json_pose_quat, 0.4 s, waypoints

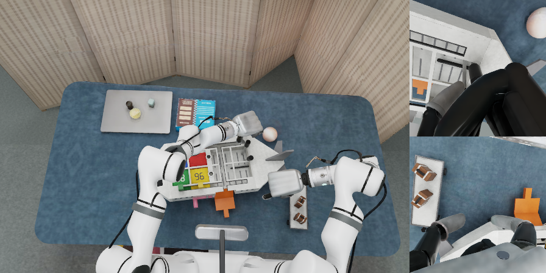R 261 -199 199, -18 6 -98, -15 98 9, 35, tips 2 96 125, -7 127 147, -14 80 85, -30 80 74, -46 82 67. L 477 -108 193, -22 -16 -96, 49 -87 4, 34, tips 8 94 125, 27 125 145, 22 86 74, 40 82 70, 57 84 61. Camera -16 50 1337, 40 0 -92, 3 -100 1
{"right": {"position": [0.261, -0.199, 0.199], "rotation": [0.089, 0.079, -0.992, -0.037], "gripper": 0.035, "thumb": [0.002, 0.096, 0.125], "index": [-0.007, 0.127, 0.147], "middle": [-0.014, 0.080, 0.085], "ring": [-0.030, 0.080, 0.074], "little": [-0.046, 0.082, 0.067]}, "left": {"position": [0.477, -0.108, 0.193], "rotation": [0.052, 0.959, 0.246, -0.130], "gripper": 0.034, "thumb": [0.008, 0.094, 0.125], "index": [0.027, 0.125, 0.145], "middle": [0.022, 0.086, 0.074], "ring": [0.040, 0.082, 0.070], "little": [0.057, 0.084, 0.061]}}

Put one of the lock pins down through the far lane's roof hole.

{"right": {"rotation": [0.088, 0.080, -0.992, -0.037], "gripper": 0.040, "thumb": [0.003, 0.096, 0.124], "index": [-0.008, 0.127, 0.146]}, "left": {"position": [0.473, -0.109, 0.161], "rotation": [0.051, 0.954, 0.259, -0.138], "gripper": 0.040, "thumb": [0.008, 0.095, 0.124], "index": [0.027, 0.124, 0.145], "little": [0.057, 0.084, 0.062]}}
